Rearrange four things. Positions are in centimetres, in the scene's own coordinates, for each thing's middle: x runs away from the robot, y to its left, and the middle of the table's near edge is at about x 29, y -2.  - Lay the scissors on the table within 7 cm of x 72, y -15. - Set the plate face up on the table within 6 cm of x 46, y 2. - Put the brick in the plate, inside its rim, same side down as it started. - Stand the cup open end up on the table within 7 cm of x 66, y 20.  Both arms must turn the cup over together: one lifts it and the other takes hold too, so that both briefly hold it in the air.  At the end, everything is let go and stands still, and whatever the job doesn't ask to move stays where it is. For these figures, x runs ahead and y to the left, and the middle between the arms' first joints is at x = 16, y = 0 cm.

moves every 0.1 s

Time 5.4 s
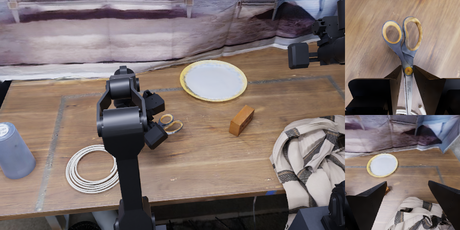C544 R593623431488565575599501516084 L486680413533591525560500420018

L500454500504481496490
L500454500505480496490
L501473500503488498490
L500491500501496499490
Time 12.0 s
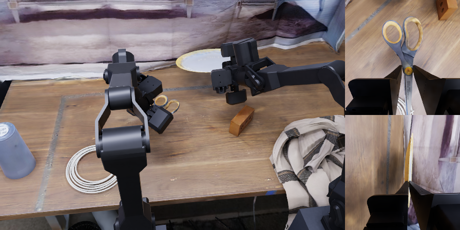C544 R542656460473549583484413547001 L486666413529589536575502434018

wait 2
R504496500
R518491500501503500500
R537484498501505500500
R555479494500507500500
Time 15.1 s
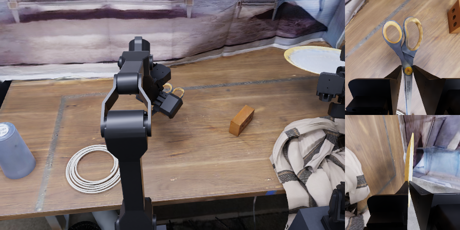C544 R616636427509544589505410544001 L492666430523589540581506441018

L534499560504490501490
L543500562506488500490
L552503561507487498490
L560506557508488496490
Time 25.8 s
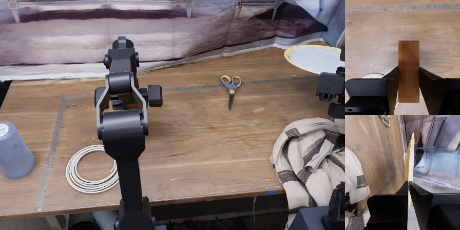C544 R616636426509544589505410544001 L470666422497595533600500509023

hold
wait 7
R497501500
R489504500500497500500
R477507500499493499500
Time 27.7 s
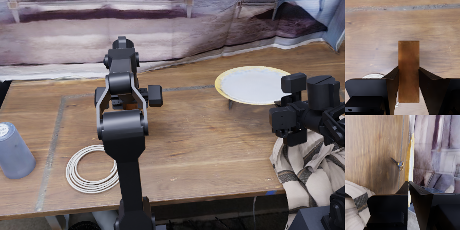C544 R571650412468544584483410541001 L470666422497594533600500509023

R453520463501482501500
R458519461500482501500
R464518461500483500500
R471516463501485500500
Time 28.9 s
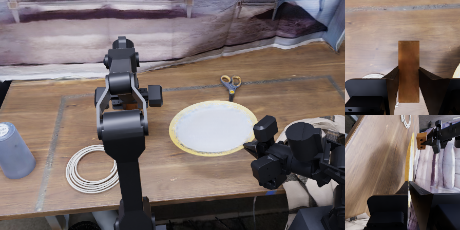C544 R549662385439543566470410531001 L470666422497594533600500509023

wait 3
R500507500
R500512500
R500512500499500499500
R500512500
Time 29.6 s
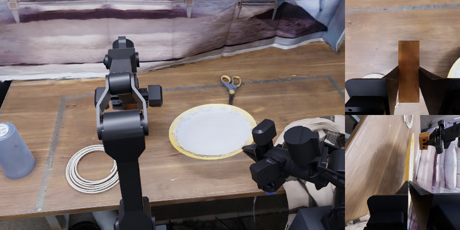C544 R549665385439544566470410531001 L470666422497594533600500509023

R500514500499500499500
R500513500
R500512500499500499500
R500514500
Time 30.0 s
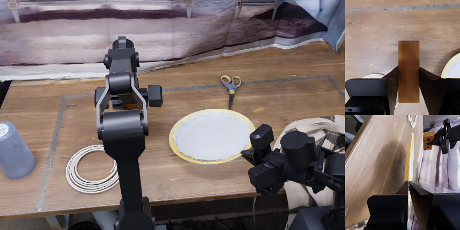C544 R549670385439545565468411532001 L470666422497594533600500509023

R500512500499500499500
R500513500498500499500
R500514500
R500513500
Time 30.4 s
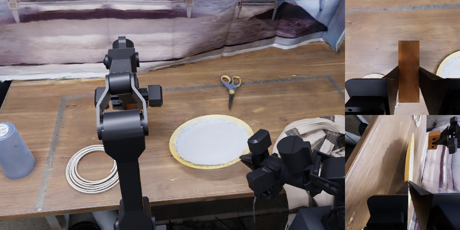C544 R549676385440547565468412534001 L470666422497594533600500509023

R500513500495500495500
R500515499491500492500
R500511500493500493500
R500512500493499493500
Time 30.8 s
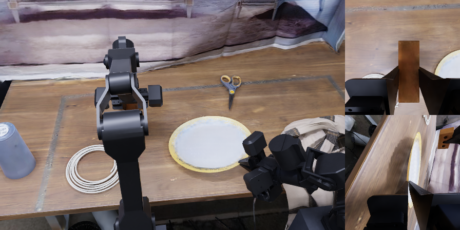C544 R549680385444557560461418542001 L470666422497594533600500509023

R501515500491500491500
R501513499492500493500
R500513499492500493500
R500515499491499492500
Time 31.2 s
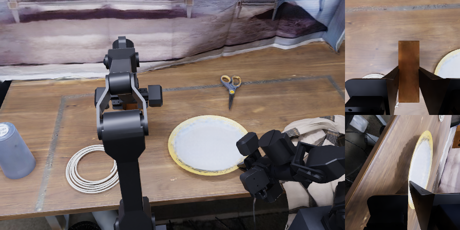C544 R549684385450568554453426549001 L470666422497594533600500509023

R500512499492499493500
R501507499496500496520
R501502500499500499520
R501501499500500499516
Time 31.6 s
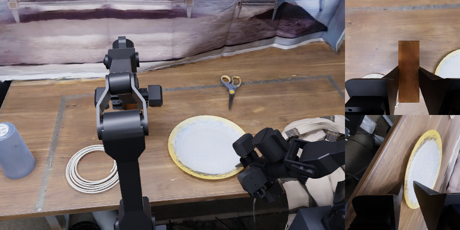C544 R550688385454574549449433554022 L470666422497594533600500509023

hold
hold
hold
R508491492500500500540
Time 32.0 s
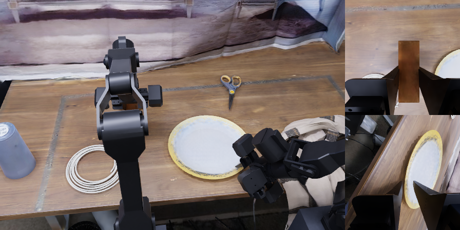C544 R550687384454574549449433553028 L470666422497594533600500509023

R516482483499500500540
R517467492504503503540
R513454506510507507531
R515448519514509509519
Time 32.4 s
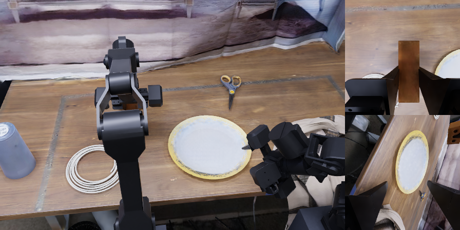C544 R556672384453567558456426551083 L470666422497594533600500509023

R520452524514509508506
R524456528514508508500
R524458530514508508500
R525460531514508508500
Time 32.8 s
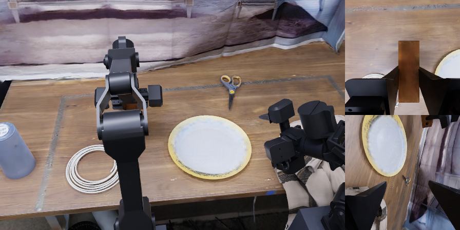C544 R565655395455549575471413539085 L470666422497594533600500509023

R526461532514508508500
R527463533514508508500
R526463533514508508500
R527464534514508508500
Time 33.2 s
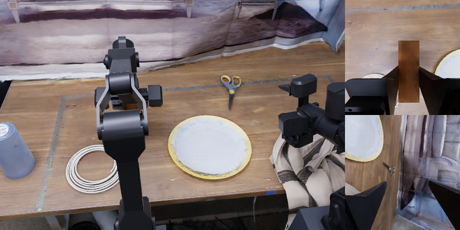C544 R575640410460528587486404525085 L470666422497594533600500509023

R528465534514508508500
R516480520501508523500
R504493506488507540500
R499501500481507548500
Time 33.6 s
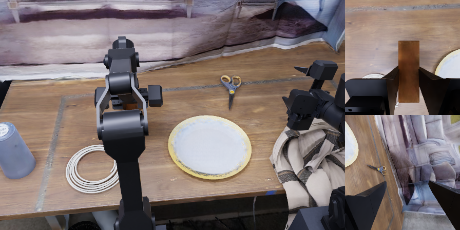C544 R580633417463517591527408528085 L470666422497594533600500509023

R500500500481507548500
R500500500481507548500
R500500500481507548500
R499501500482507548500
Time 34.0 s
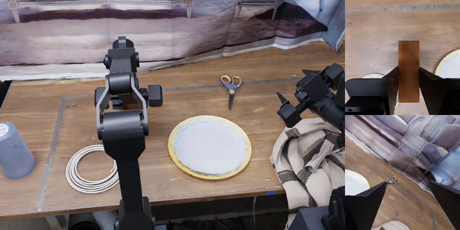C544 R580633417463518591579454541085 L470666422497594533600500509023

R499501500482508548500
R500501500481508548500
R500500500481507548500
R500501500481507548500
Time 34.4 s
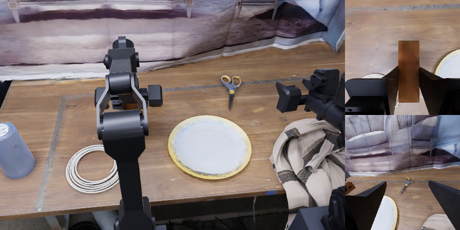C544 R580633417462518591591524533085 L470666422497594533600500509023

R500501500481507548500
R500500500481507548500
R500500500481508548500
R499500500489505528500
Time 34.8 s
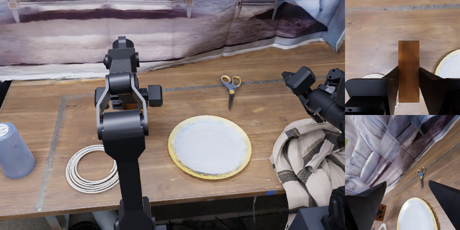C544 R580633417462518591560580509085 L470666422497594533600500509023

R500501500497501509500
hold
hold
hold
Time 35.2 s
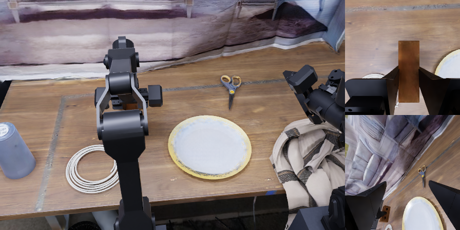C544 R580633417462517591558581509085 L470666422497594533600500509023

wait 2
L510502501500504500490
L533506502500516501490
L563510500499532501490
L587515494499544501490
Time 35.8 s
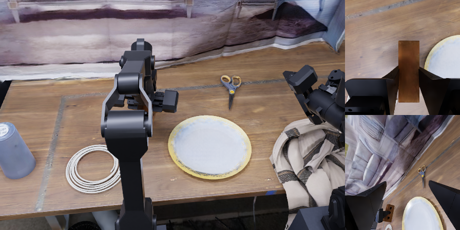C544 R580633417462517591558581509085 L487669422506595532598501479023

L598517484499550501490
L599517473500551500490
L588516466500548500490
L568512467501538500490
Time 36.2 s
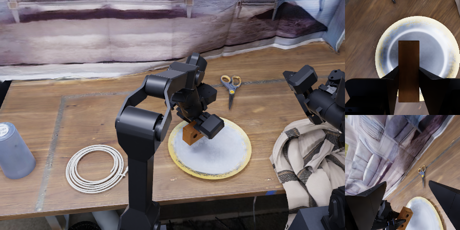C544 R580633417462517591558581509085 L524675412525595520562500422023

L541507477501524500490
L516503490500510500490
L502501498
L500501500
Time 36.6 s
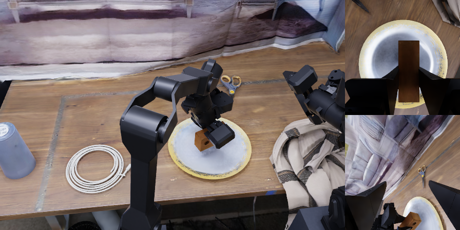C544 R580633417462517591558581509085 L531676408528595517550500414023

hold
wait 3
L500504502
L500508503
L500511504
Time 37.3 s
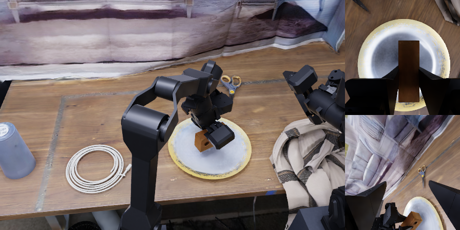C544 R580633417462517591558581509085 L531678408528595517550500414023

L500511504
L500512502
L500514500
L500512500
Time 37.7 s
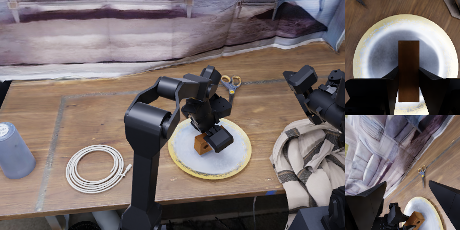C544 R580633417462517591558581509085 L531683409528595517550500414023

L500506500500500500530
L500501500500500500530
L500500499500500500527
L500500499500500500506
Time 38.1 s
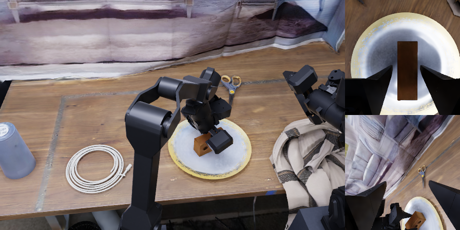C544 R580633417462517591558581509085 L531684409528595517551500414053

hold
hold
hold
hold
L499482499500499500535
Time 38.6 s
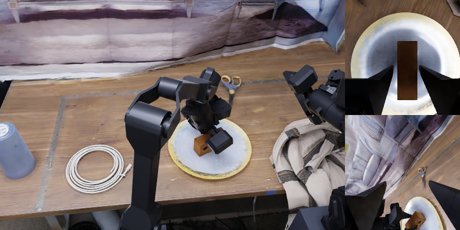C544 R580633417462517591558581509085 L531683409528594517551500414058

L499464499500500500535
L483459498502492499521
L465465493502484500500
L456468493503480500500
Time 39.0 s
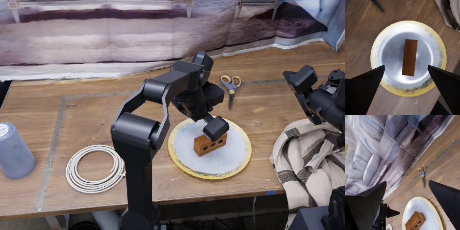C544 R580633417462517591558581509085 L522668408526594523562502422086

L455468492503480500500
L455469492503480500500
L455469492502480500500
L456469492502480499500
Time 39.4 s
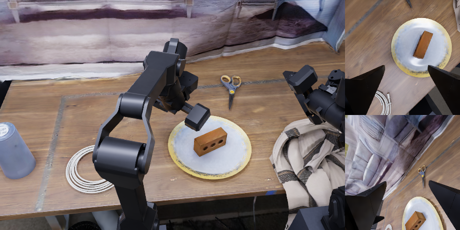C544 R580633417462517591558581509085 L504655405518593533581505442086

L455469492503480500500
L456469492504480500500
L455468492503480500500
L455468492503480499500
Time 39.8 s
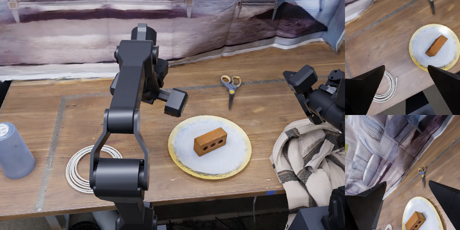C544 R580633417462517591558581509085 L489644402509591540593507464086

L456468492503481500500
L456469492503481500500
L456469491503480500500
L473481495502488500500
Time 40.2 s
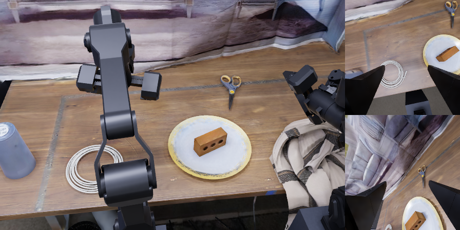C544 R580633417462517591558581509085 L470631399497589545599507493086

L492493498501496500500
hold
hold
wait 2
L494501502500498500500
